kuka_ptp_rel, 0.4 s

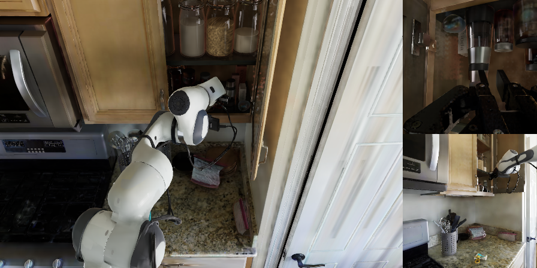R joints -26 9 5 -89 -9 161 8, 748 -280 654, 82 -36 -44, 39 92 -1, 18. Camera -247 -249 1290, 77 3 -64, 4 -100 0

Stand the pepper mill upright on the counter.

PTP_REL {A1 -0.04, A2 -0.09, A3 0.06, A4 -0.25, A5 -0.29, A6 0.44, A7 0.10}
